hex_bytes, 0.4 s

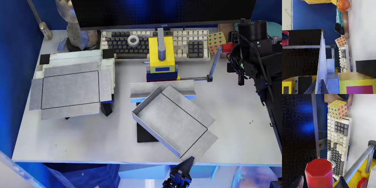R 212 692 562, -2 64 77, 1 77 -64, 40. L 84 857 297, 56 2 83, -1 100 -2, 2. Camera 1011, -6 85 52, 100 7 0

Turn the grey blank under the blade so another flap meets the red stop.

80080080080080080089889F7ECAA07F72F980BFFF
